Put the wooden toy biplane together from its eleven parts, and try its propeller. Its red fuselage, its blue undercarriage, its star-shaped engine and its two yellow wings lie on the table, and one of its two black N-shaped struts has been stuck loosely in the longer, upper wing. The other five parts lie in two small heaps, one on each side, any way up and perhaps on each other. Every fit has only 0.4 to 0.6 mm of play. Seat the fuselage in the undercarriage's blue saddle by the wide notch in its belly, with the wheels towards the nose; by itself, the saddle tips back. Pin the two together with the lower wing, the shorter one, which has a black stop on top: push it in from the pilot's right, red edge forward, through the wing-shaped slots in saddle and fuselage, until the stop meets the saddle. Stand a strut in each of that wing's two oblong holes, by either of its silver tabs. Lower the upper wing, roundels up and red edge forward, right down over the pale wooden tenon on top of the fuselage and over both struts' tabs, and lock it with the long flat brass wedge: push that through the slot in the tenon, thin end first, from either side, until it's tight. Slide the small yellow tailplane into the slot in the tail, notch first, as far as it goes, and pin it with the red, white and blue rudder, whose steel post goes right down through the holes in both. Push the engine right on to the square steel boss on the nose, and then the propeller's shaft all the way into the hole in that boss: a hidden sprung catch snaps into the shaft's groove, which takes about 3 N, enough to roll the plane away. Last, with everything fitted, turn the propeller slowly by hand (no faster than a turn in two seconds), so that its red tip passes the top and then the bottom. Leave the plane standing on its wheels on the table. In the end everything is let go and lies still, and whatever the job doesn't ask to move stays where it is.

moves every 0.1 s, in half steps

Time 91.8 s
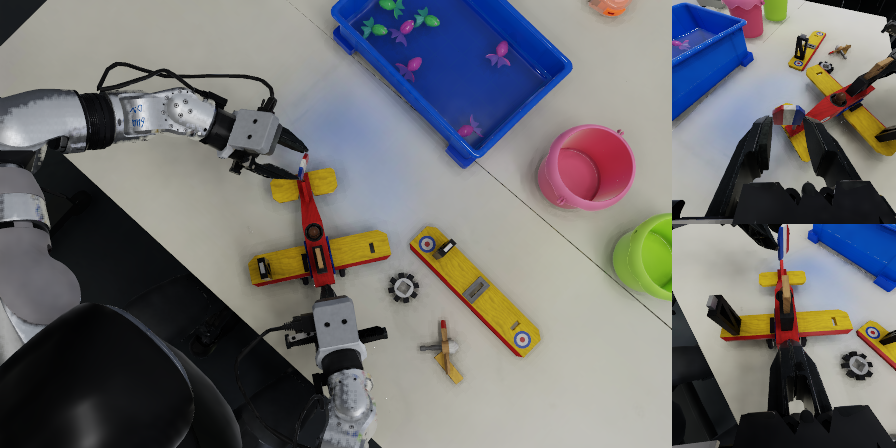C583 R495709256484558580598500520000e496681176 L488707296582551474470500405032e416655292

hold
hold
L501502497
L501502497501502497490
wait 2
L497504499
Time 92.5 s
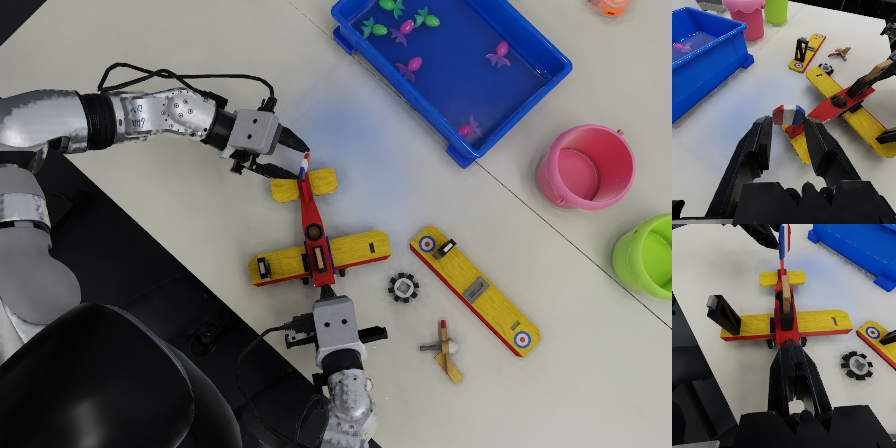C583 R495709256484558580598500520000e496681176 L488707296583550474470501405032e417656292

L499504498
hold
hold
hold
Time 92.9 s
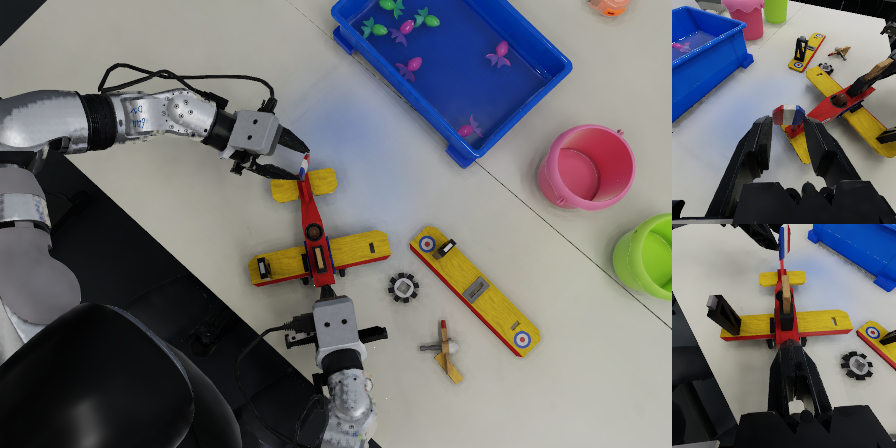C583 R495709256484558580598500520000e496681176 L488707296583550474470501405032e417656292

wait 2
L500502500
L500504500
L500506500
L500508500
L498510501
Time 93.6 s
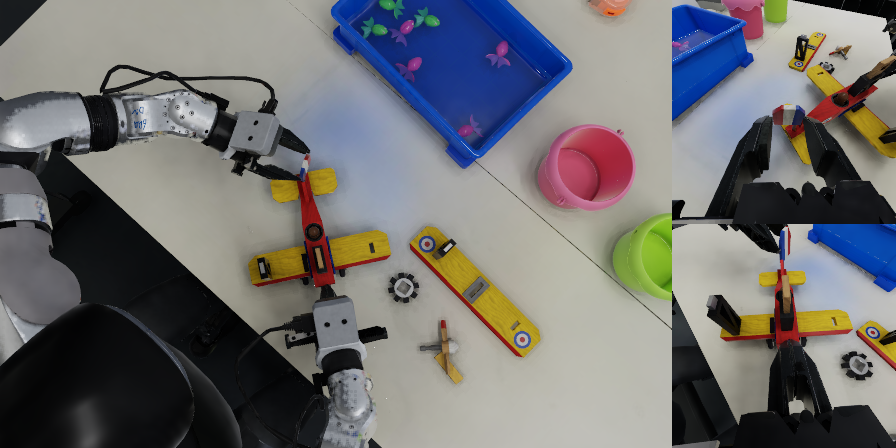C583 R495709256484558580598500520000e496681176 L488708296583550474470501405032e417657292

L498514501
L498518501
L496518500
L496510500
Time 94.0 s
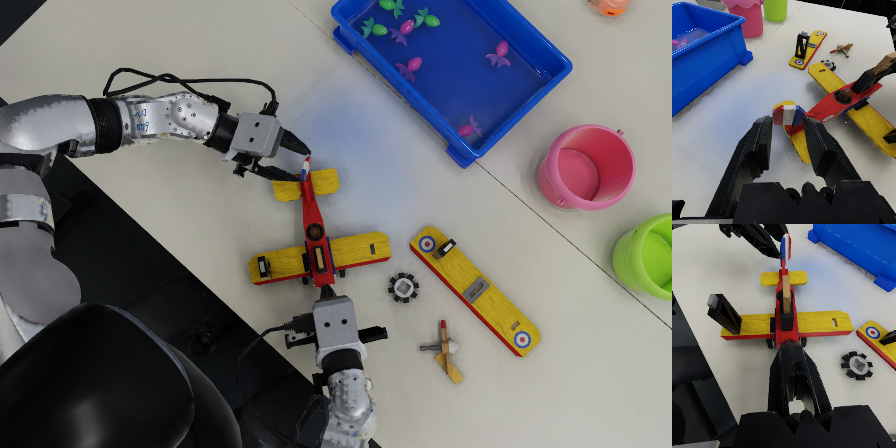C583 R495709256484558580598500520000e496681176 L489710296583550474470501405032e418658292

L496504501
L497504499
hold
L497504499
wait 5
L501502502
L503506501501502502490
L503508501
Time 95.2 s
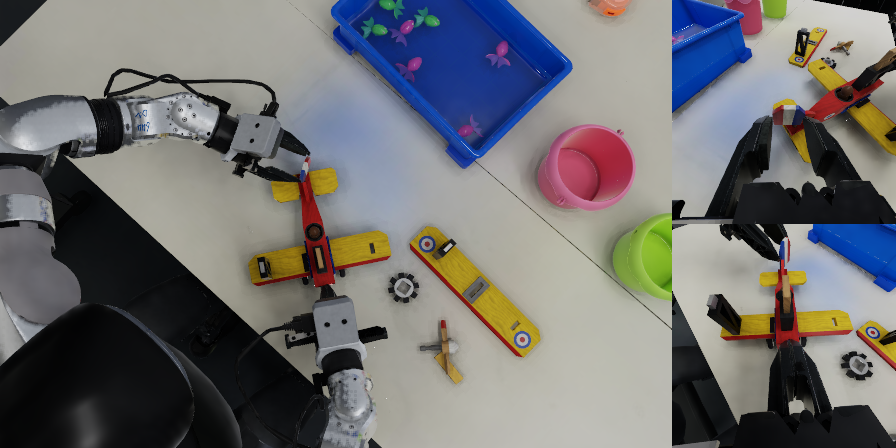C583 R495709256484558580598500520000e496681176 L488711296582551474469501405032e418659292

L503510501
L503508501
L503508501
L501504502
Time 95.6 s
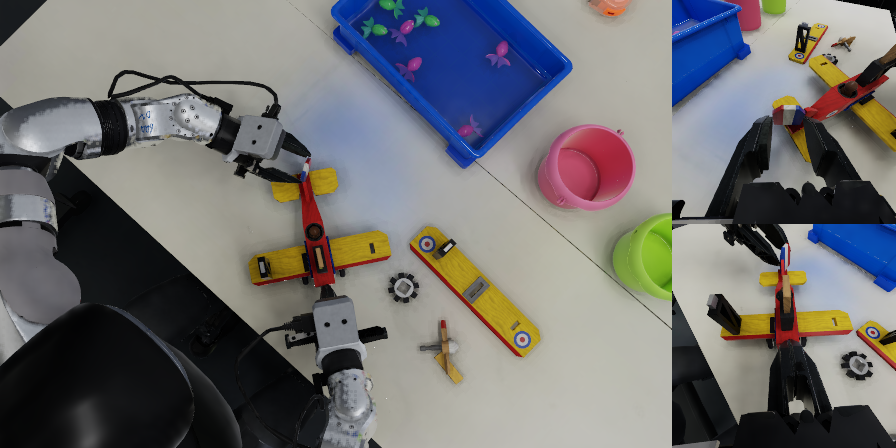C583 R495709256484558580598500520000e496681176 L488713296582551474469501405032e419660292

L501502502
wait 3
L501500497
L502498499
L500498500500500500514
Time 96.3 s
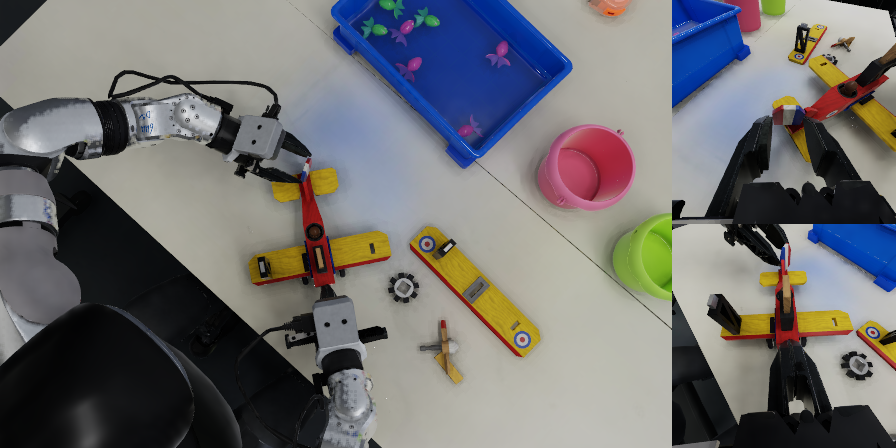C583 R495709256484558580598500520000e496681176 L488713296582551473469501405033e419660292

L501498502500500500512
L501498502500500500509
hold
L503496501
L503496501
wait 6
L497486503499512503500
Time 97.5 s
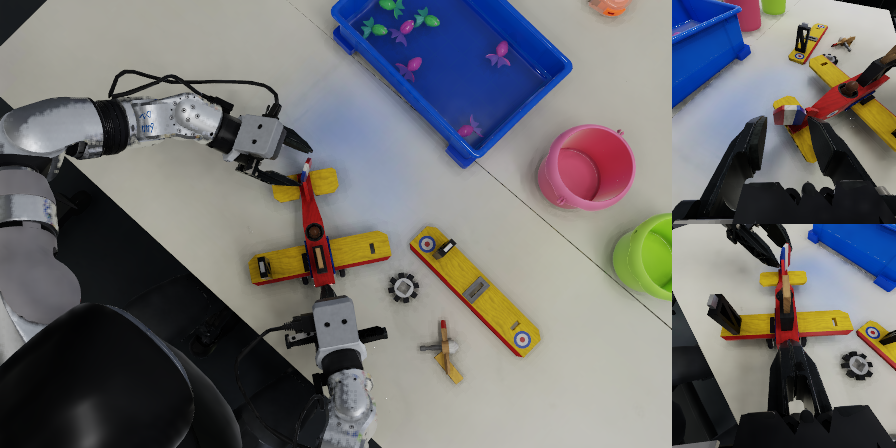C583 R495709256484558580598500520000e496681176 L489713296581551472467501406042e420659292

L493476505500522506500
L495478508506522515500
L498486507509516524500
L502498499512508534500
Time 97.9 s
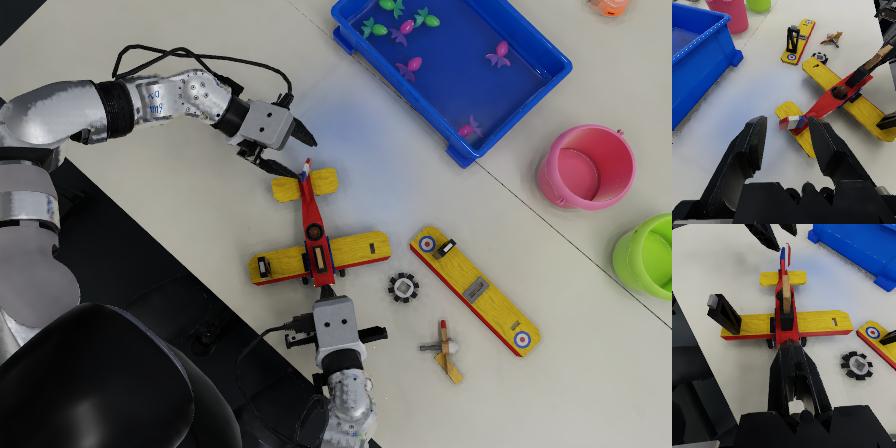C583 R495709256484558580598500520000e496681176 L490707297573559465456501410042e422655294

L504506492515504539500
L504510492517500541500
L504512494517498541500
L505512492517498541500
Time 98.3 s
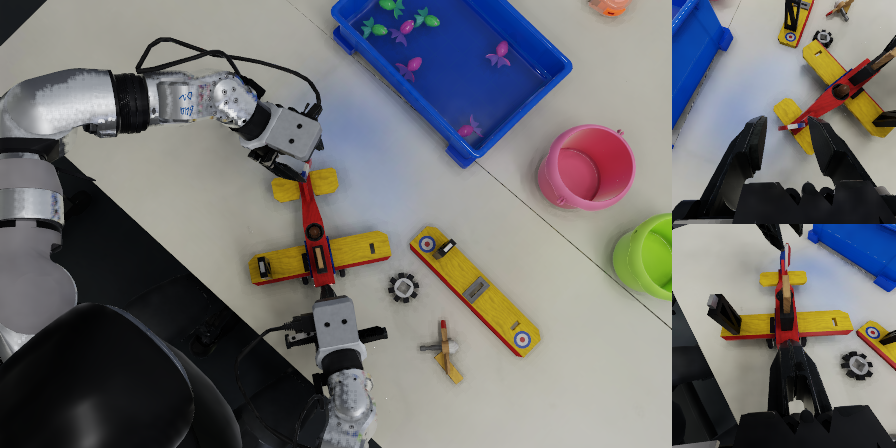C583 R495709256484558580598500520000e496681176 L491707296557577471454500411042e428649296

L504512492517498541500
L494514485517496541500
L485516482516494537500
L484512485510494526500
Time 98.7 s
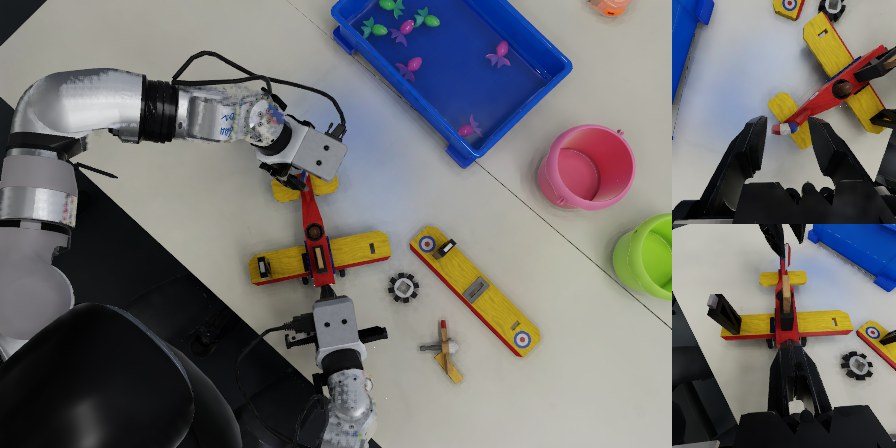C583 R495709256484558580598500520000e496681176 L491708293539590480455500411042e435646296

L485512495505492513500
L491512503501490504500
L491512505500490500500
L494508507500490500500
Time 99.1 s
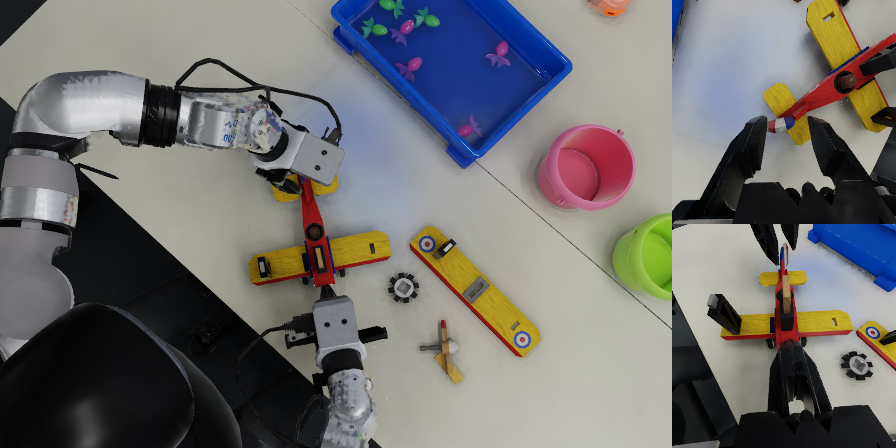C583 R495709256484558580598500520000e496681176 L488710293536592483460499409042e434646296

L491506505500488500500
L489502506500484500500e483512500
L491502505500486500500
L499498503501492497500
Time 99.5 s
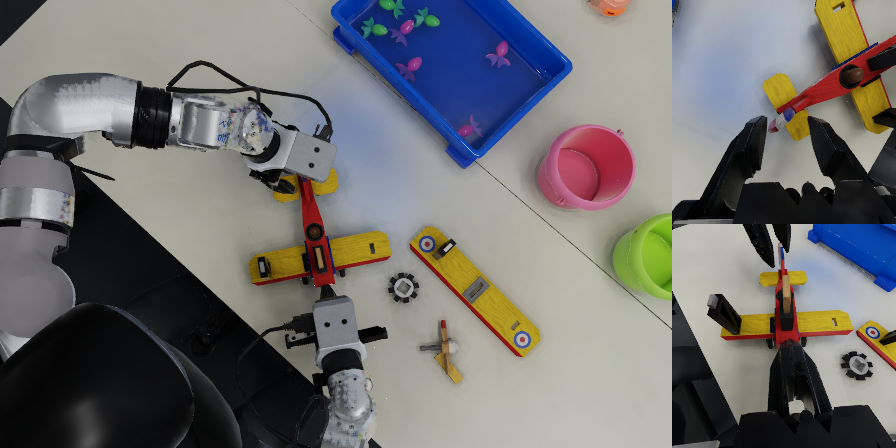C583 R495709256484558580598500520000e496681176 L486712294536592486467499406042e432648296

L503494503
hold
hold
hold
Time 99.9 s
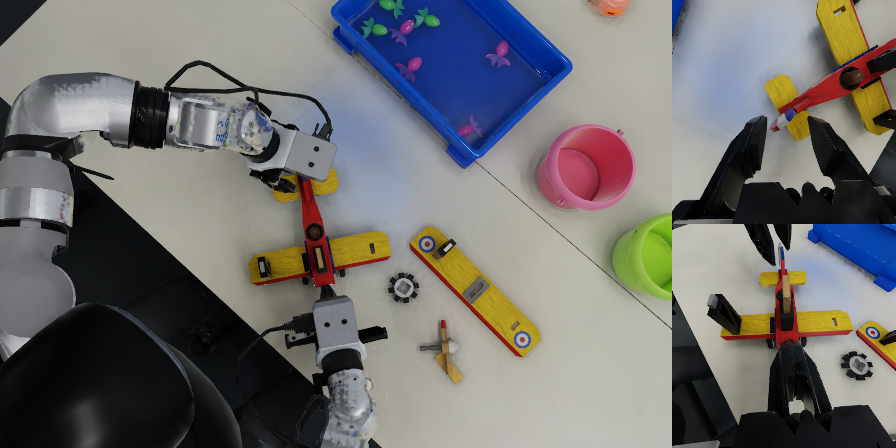C583 R495709256484558580598500520000e497681176 L487711294537592487467500406042e431648296

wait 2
R511496500488490492514 L499484515497500491500
R523492500479482484513 L498466529493502481500
R525490497475478484520 L481472541490504472485
R523494492474482486513 L463488550489506470485
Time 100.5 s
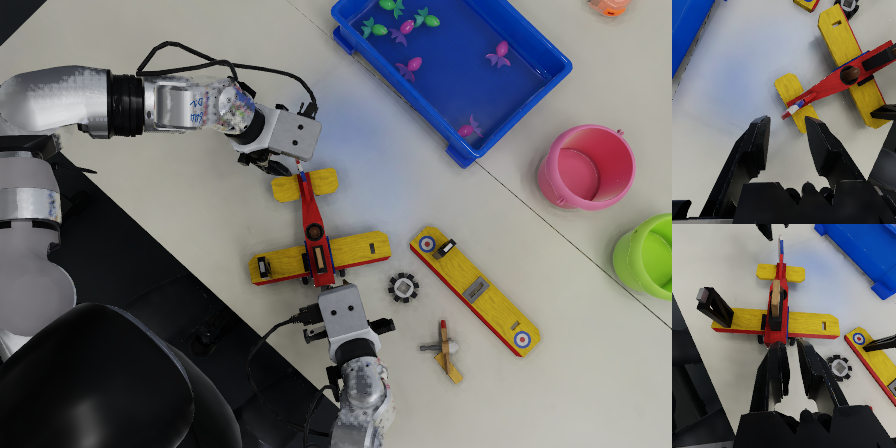C583 R500707256483567572595492530020e506679181 L483708299547586482468497405033e425647296

R516498492478486491506 L463498544492506473491
R519500493475484490511 L467506542492508467485
R526498495472480487510 L461518544491508463486
R523502494479486489505 L471512538496506472493
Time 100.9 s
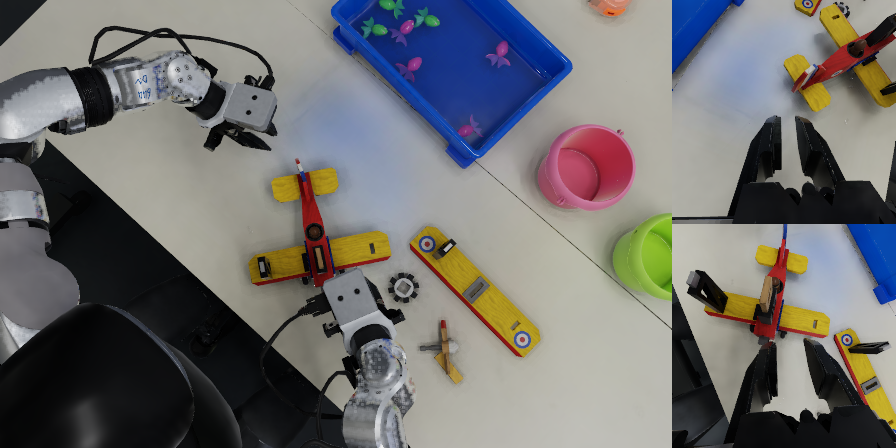C583 R503706256481578560590489542033e515674189 L476711306561575475466496406015e418652294

R524506491477488489511 L486516525495506470492
R530504493474484488510 L493530509491508465493
R544502497470480481512 L507538495488504462490
R543508495468480482507 L525524487491502459495
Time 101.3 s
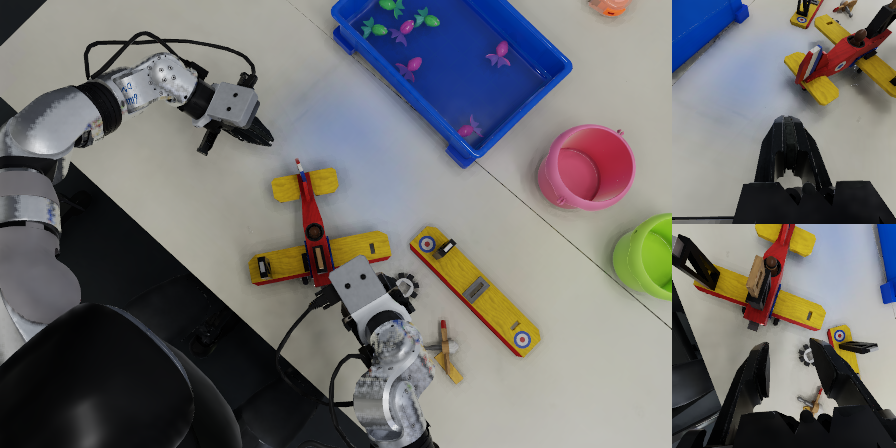C583 R508705255482587545583489555047e522667195 L477718305574559467461497408000e421663291

R543514495470480481507 L542514470490502461500
R545518496472480481500 L548512463491502465500
R535514498480488486500 L528506479496500478500
R538518499481488484500 L507502495499500492500
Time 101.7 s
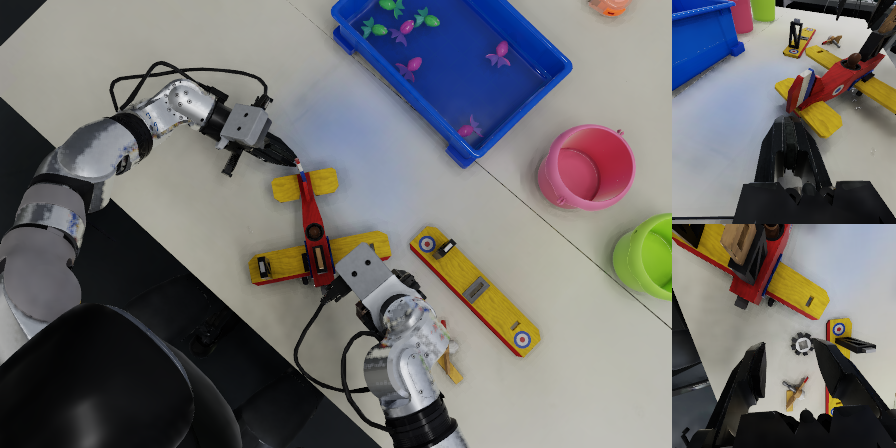C583 R513708254485595528574492567052e526660202 L485719300583541464460499408000e428672286

R541522502478484480500 L492502503
R544526505477480479505 L496504495
R539530503479482482505 L499502496
R537528501483486483500 L499504496
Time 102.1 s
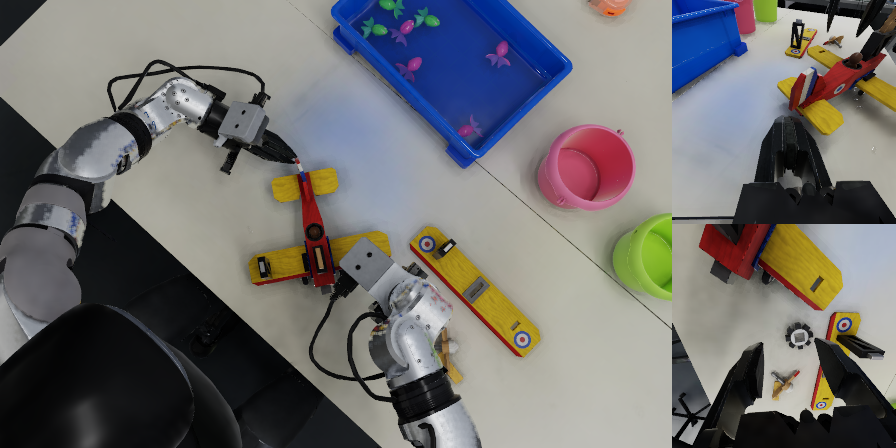C583 R518714253491599512564496577056e527658208 L484719300584541464461499408000e429672286

R528512507491494488500 L499504496
R527506509494496489500 L499502496
R526504512496496489500
R526506512496494489500
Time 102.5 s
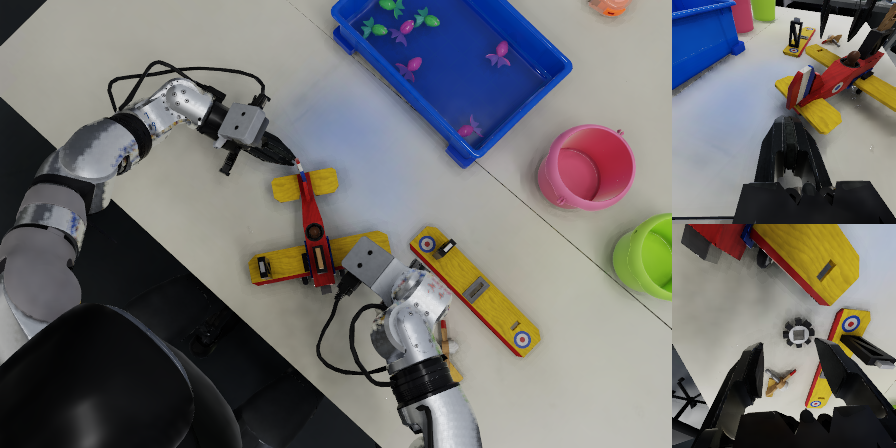C583 R520717253495600505560499580057e526658211 L484720299583541463460499408000e429672286

R525504510496494489500
R524504513496494489500
R525502514496494489500
R522500513498496490500
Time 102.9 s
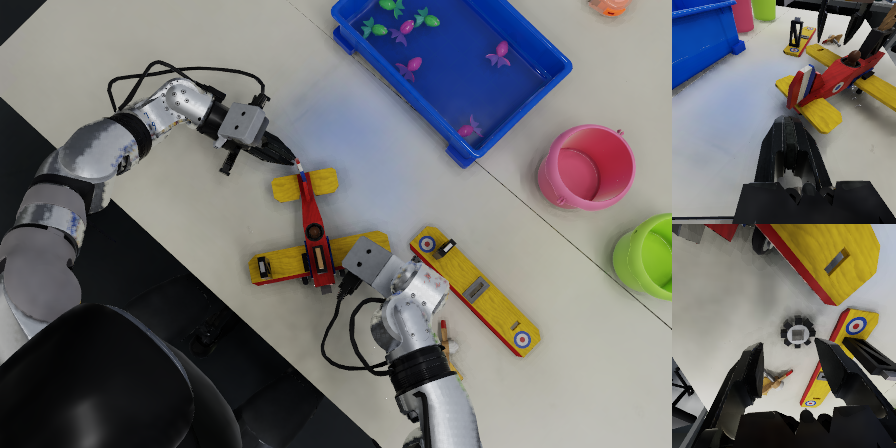C583 R522720252499600500556501583057e526658213 L484720300583542463460499408000e428672286

R519494512502500493500
R516490513502502495500
R514488514505502496500
R514488514505502496500
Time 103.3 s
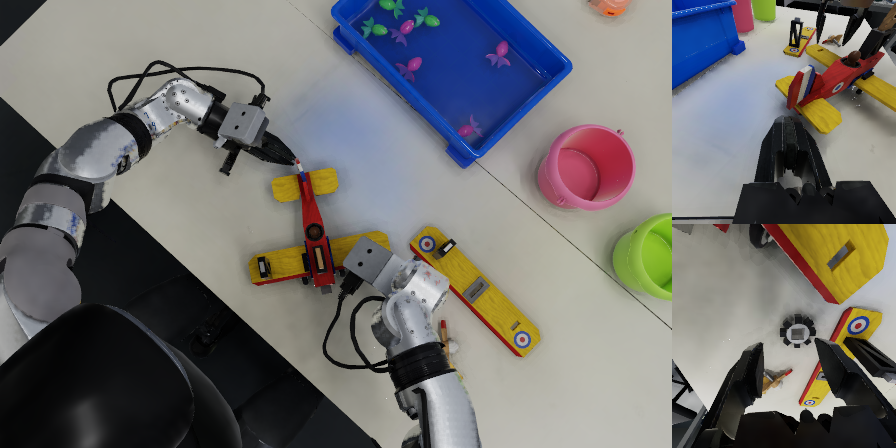C583 R522720252499600499555501583057e526658214 L484720300583542463460499408000e428672286

R514488514505502496500
R513490512505502496500
R509494507
R504496505
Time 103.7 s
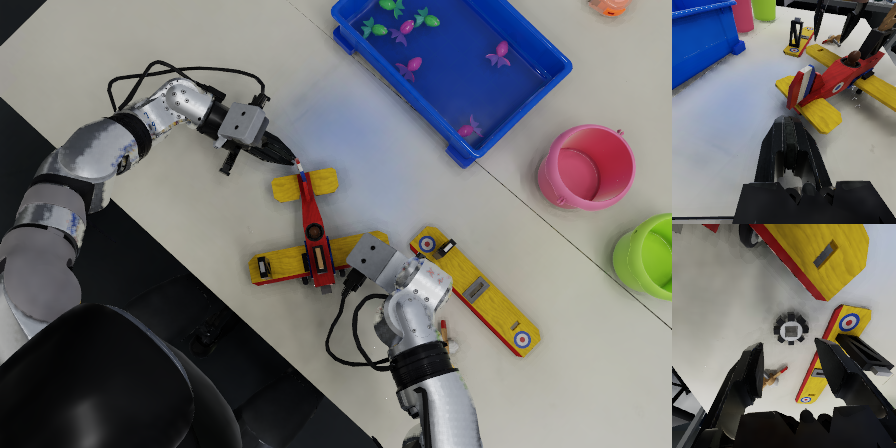C583 R524719254501600501556499583057e526658214 L484720300583542463460499408000e428672286

R503498503
hold
hold
hold
R501512502
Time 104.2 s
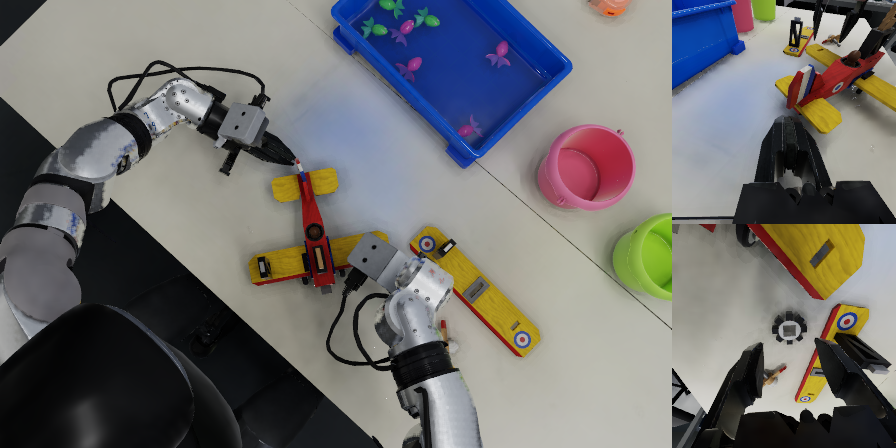C583 R524719254501600501556498583057e526658214 L484720300583542463460499408000e428672286

R501522504499502498500
R501528502
R498526501
R499520498
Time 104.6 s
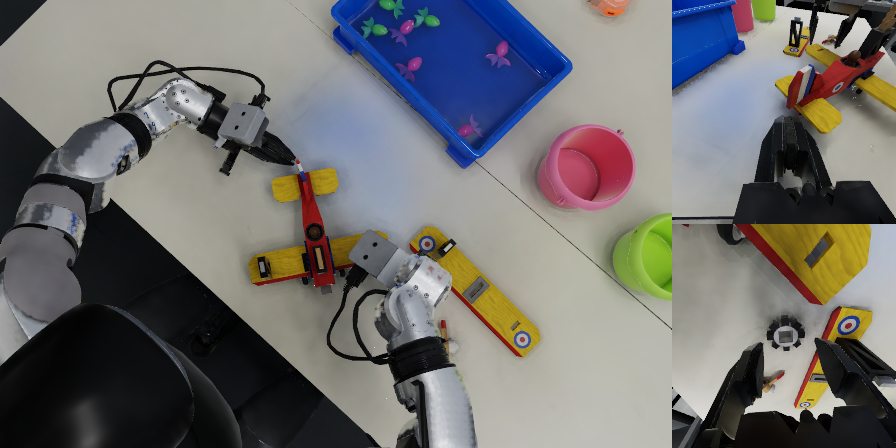C583 R525722255502600502557497582057e525660215 L484720300583542463460499408000e428672286

R497520497
R496520495
R496522495
R497522497
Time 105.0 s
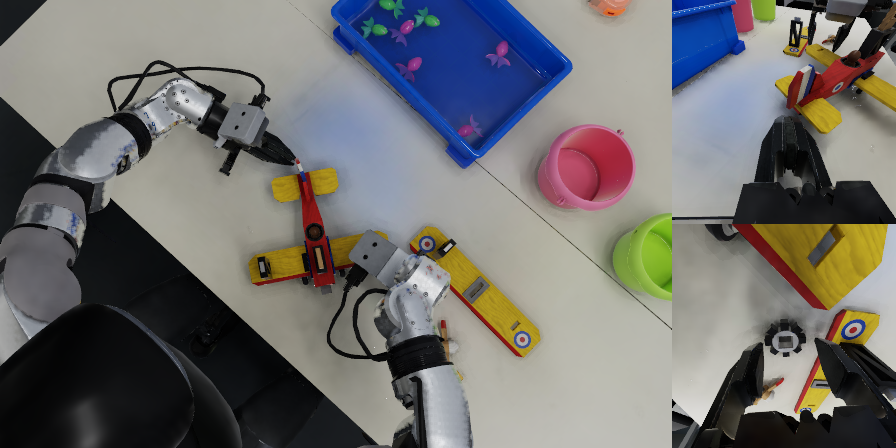C583 R525725255502600502557497582057e524661216 L484720300583542463460499408000e428672286

R496516495
R496510495500500500492
R496506495500498500492
R496506495498498501495
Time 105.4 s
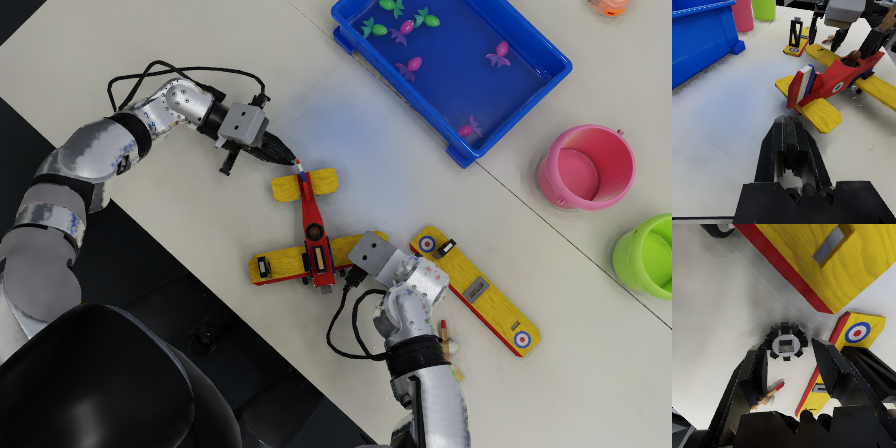C583 R525726255502600502557497582050e524662216 L484720300583542463460499408000e428672286

R497504497
R496504495
R497504497
R495502498500500500460
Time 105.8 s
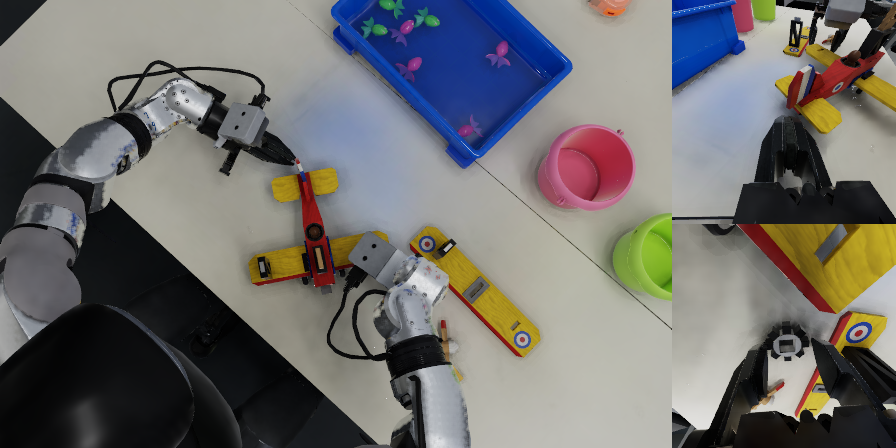C583 R525726255502600502557497582046e524662216 L484720300583542463460499408000e428672286

R497502499500500500460
R496502500500500500460
R499502498500500500460
R499502498500500500460
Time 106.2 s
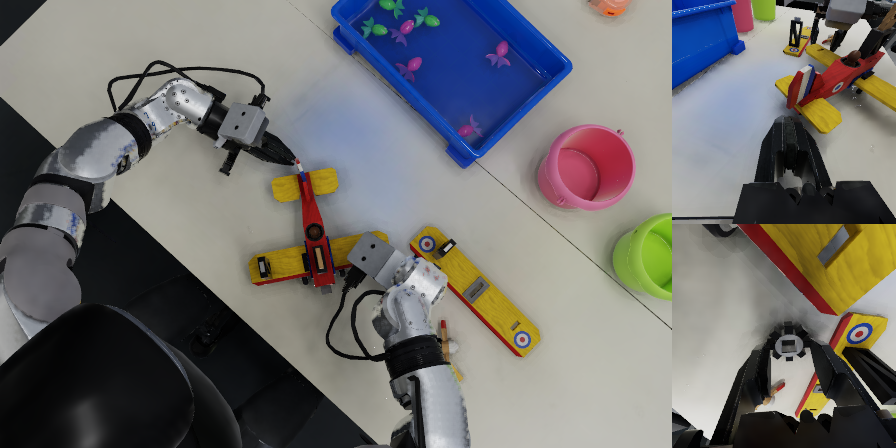C583 R524727255503600502557497582044e524662215 L484720300583542463460499408000e428672286

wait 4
R495478498504502505490 L505502496
R490454497510506509490 L511504490
R483448500523510517490 L515504484
R474454505534514522490 L516504481
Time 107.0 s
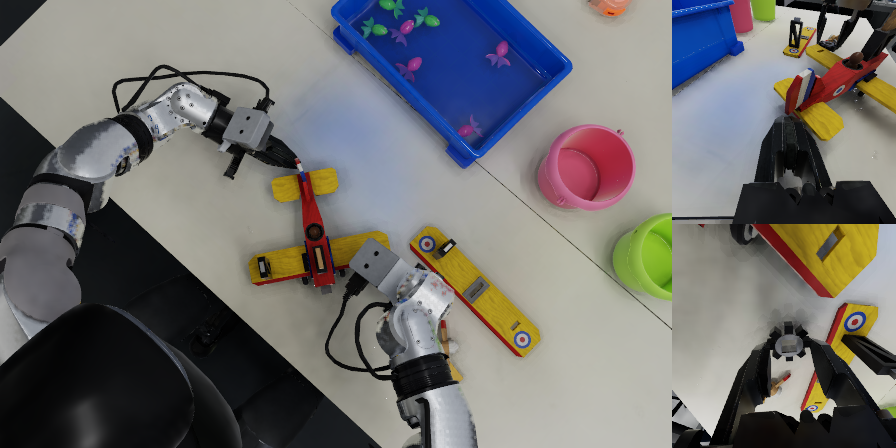C583 R523722253497600509561495579044e526660209 L486720298583542464460499408000e428672286

R471460509539514524490 L508504488
R471458515542516523490 L504502492
R473458514542516523490
R473458514543514525490
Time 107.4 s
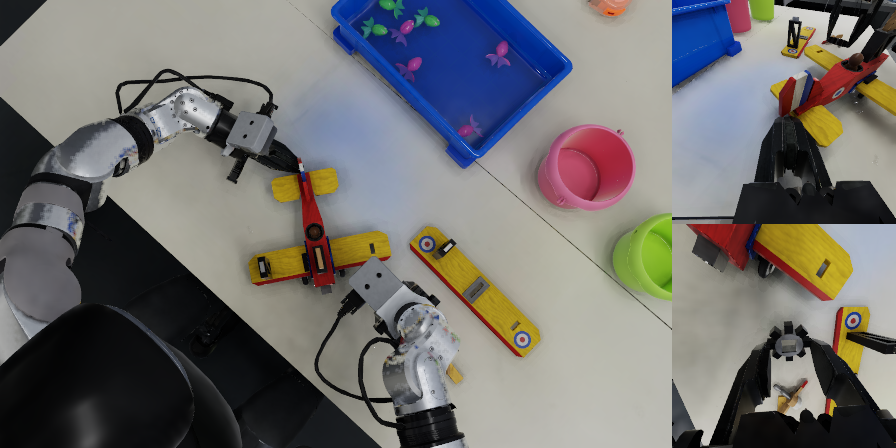C583 R518718251485594530570489570044e525661196 L487720297583542463460499408000e428672286

R476460515545514524490
R476464515545514524490
R474464516544516522490
R475466513544516522490
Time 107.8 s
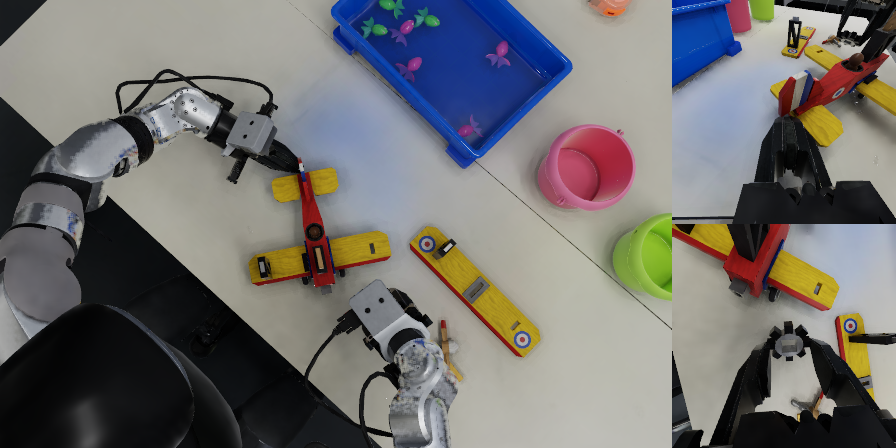C583 R513715250476582552579486559044e521663185 L487720297583542463460499408000e428672286

R474470510544516522490
R476474511546514521490
R476476511546514521490
R479480508544516522490
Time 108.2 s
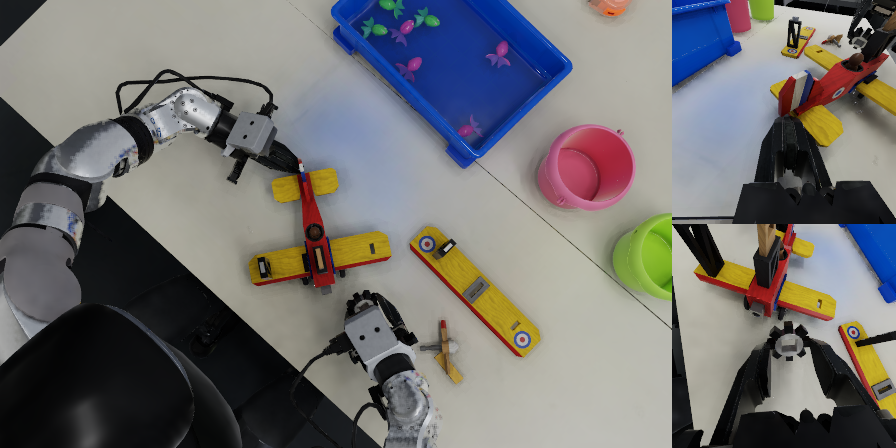C583 R507714250472564572587485547044e515665176 L487720297583542463460499408000e428672286

R479482506542516523490
R480484503542518521490
R481490501540516521490
R480494499540516521490
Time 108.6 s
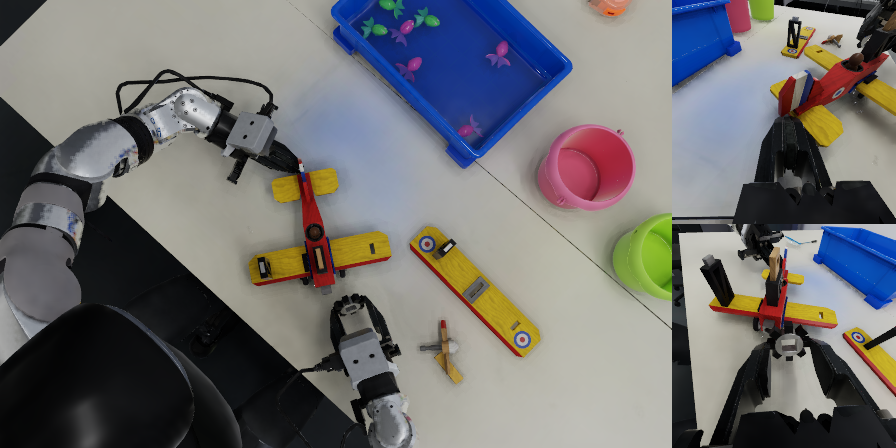C583 R503713250474540588594489533044e507671172 L487720297583542463460499408000e428672286

R482496496540516521490
R478500491538514522490
R477502489536514523490
R476506487534514522490
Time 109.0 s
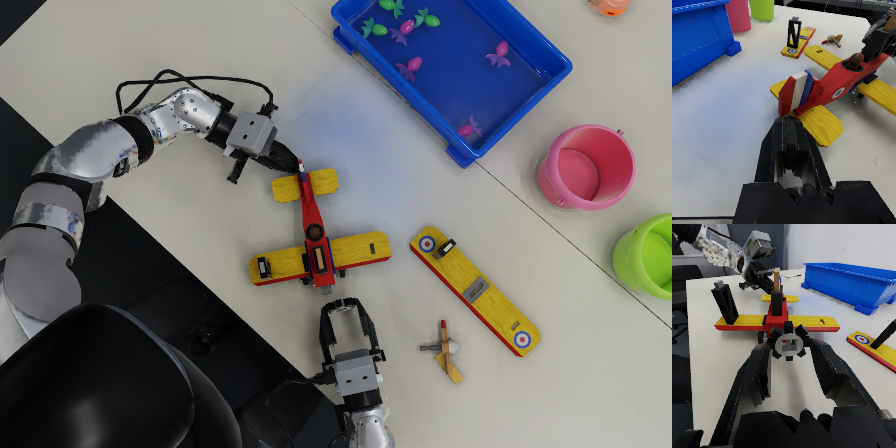C583 R500713250479515597597495522044e498678173 L487720297583542463460499408000e428672286

R483504489523508515490
R490504495514504510490
R491506503509502507490
R488508509507502508490
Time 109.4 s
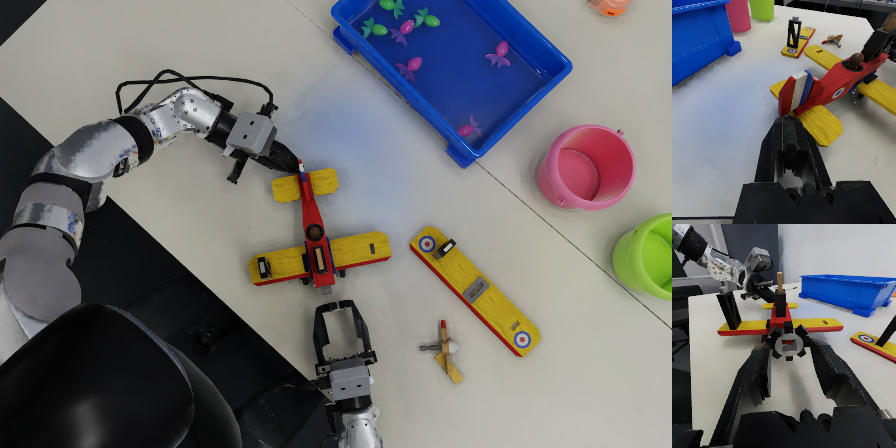C583 R498714250482505598598498518044e494683177 L487720297583542463460499408000e428672286

R488508509505502507490
R488508509507502506490
R488506507507502506490
R490504502504500505490
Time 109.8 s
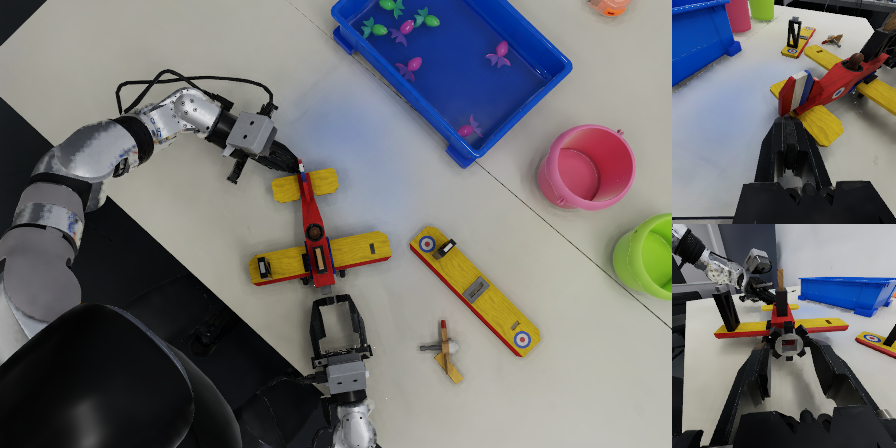C583 R497715252484502599599499516043e492685180 L487720297583542463460499408000e428672286

R491502499
R494500500
R494498500
R494498500
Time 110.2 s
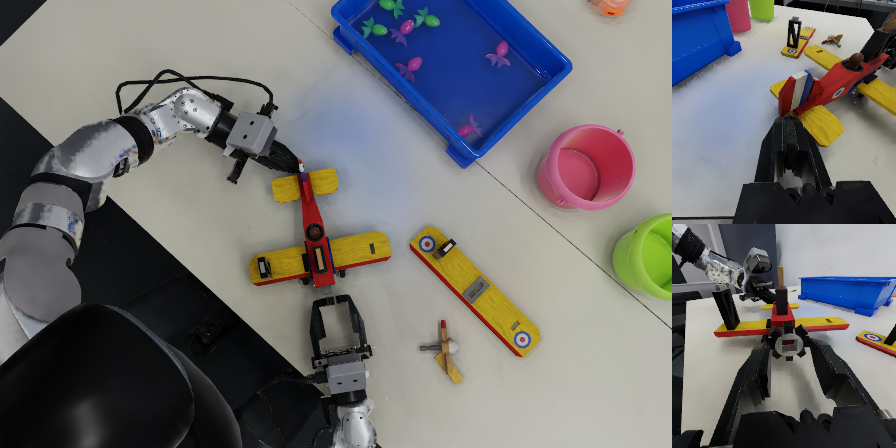C583 R497716252483502599599499517043e492685181 L487720297583542463460499408000e428672286

R491498499
R494498500
R496498500
hold
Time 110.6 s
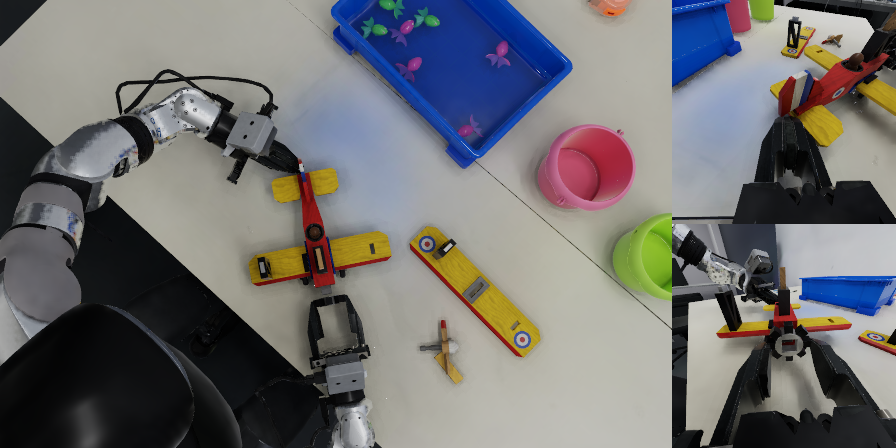C583 R496716252483501599599500517043e492685180 L487720297583542463460499408000e428672286

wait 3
R498502501
R499502503497500499490
R499504503
R499504503
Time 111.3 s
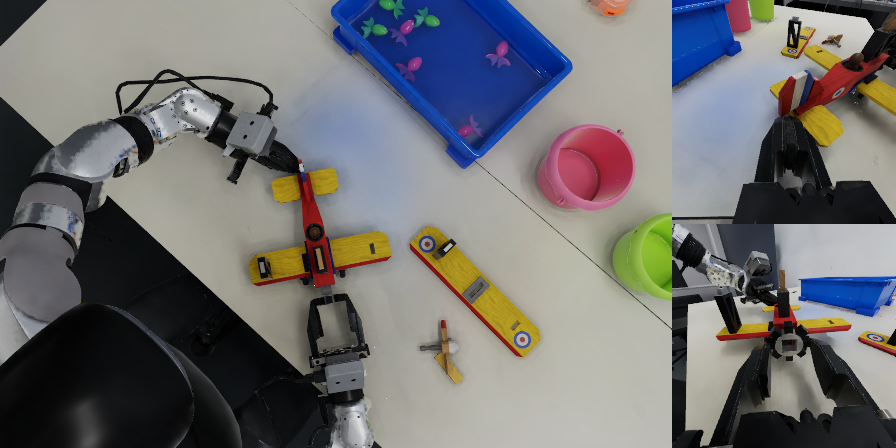C583 R496715252484501599599501516043e492685180 L487720297583542463460499408000e428672286

R498504501
hold
hold
hold
hold
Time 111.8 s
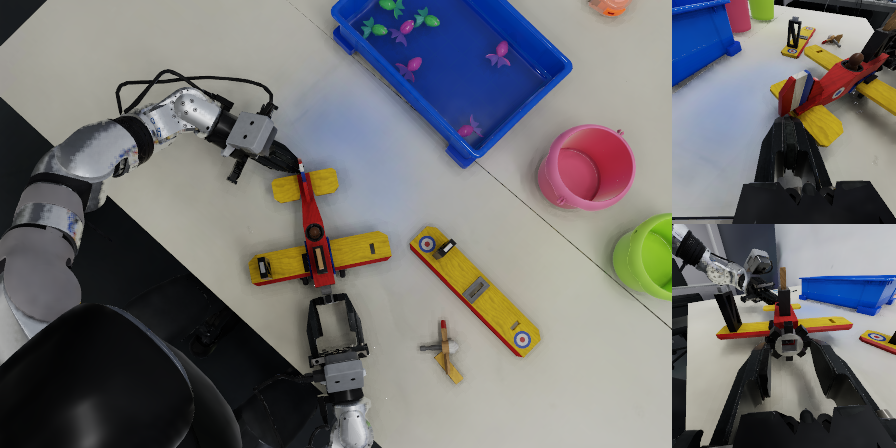C583 R496716252483502599599501517043e492685180 L487720297583542463460499408000e428672286

hold
hold
R500500504
R500500506
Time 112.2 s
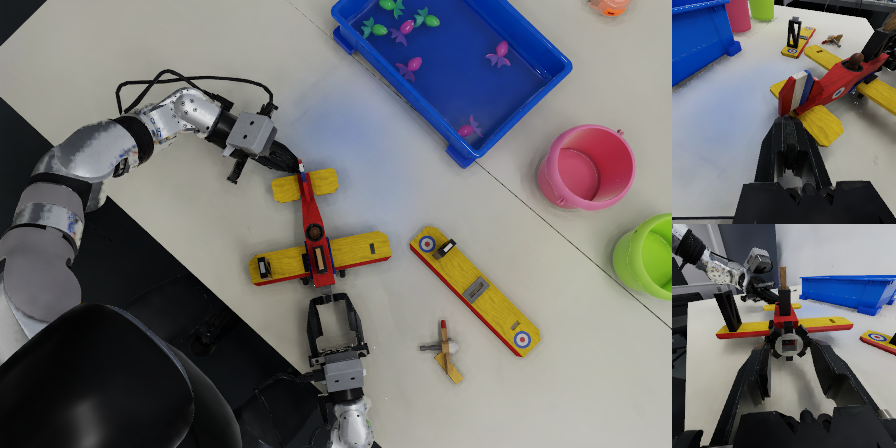C583 R496716253483502599599500517043e492685181 L487720297583542463460499408000e428672286

R499500509
R497500510
R497498514
R497498516
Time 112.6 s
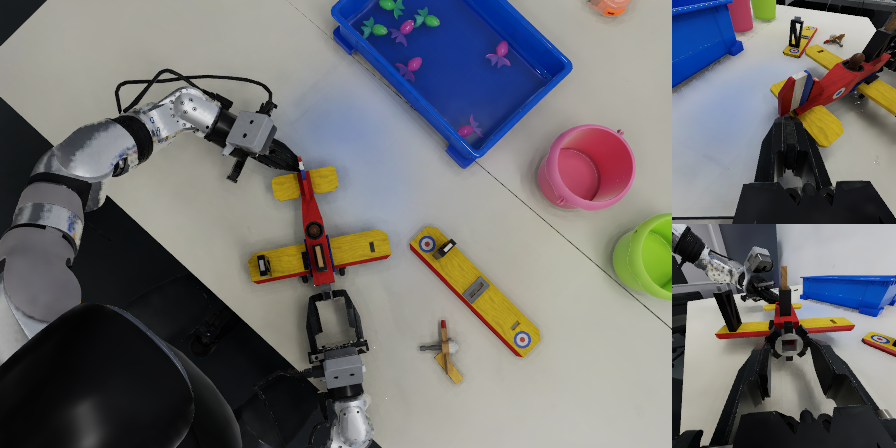C583 R496716254483502598598500517043e492685181 L487720298583542465461500408000e428672286

R496500518
R496500518 L502500495
R498500511 L502500495
R500500504
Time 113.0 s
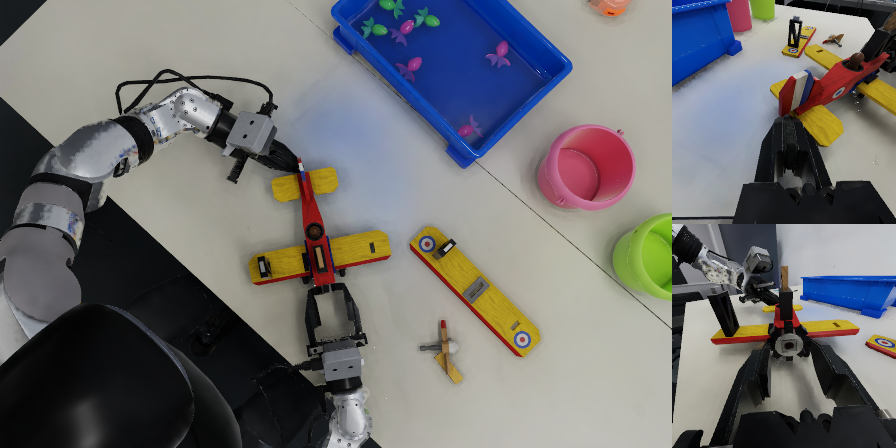C583 R495716256483502598599500517043e492686182 L487720297583542464460499408000e428672286

R500500504
R500500504
R500500504
R500500504
hold
